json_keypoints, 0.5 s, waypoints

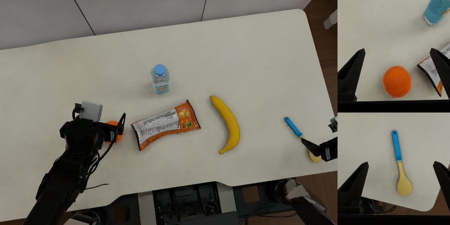R 171 -399 121, 53 12 -84, 27 -96 3, 97. L 315 199 149, 73 -27 -63, -35 -94 0, 96. Camera 152 45 840, 20 -3 -98, -14 -99 0
{"right": {"points": [107.4, -413.5, 222.1, 155.3, -342.8, 119.6, 187.0, -455.2, 123.3]}, "left": {"points": [227.9, 231.9, 224.1, 294.9, 144.9, 148.4, 335.7, 253.8, 148.8]}}

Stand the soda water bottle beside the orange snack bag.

{"done": true}
